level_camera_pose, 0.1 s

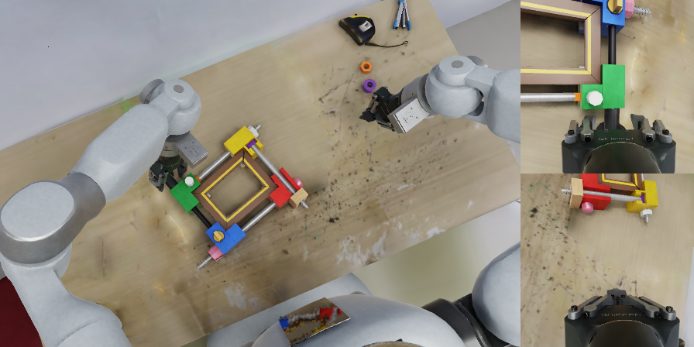R 224 1100 373, -36 92 15, -55 -34 76, 0. L -207 1191 244, -14 95 -27, -70 -29 -65, 56. Camera 1239, 0 98 22, 100 0 0
R556775343464592515445466576000 L448798311486595473430471435056

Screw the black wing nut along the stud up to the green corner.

L448798312477591465433460438056
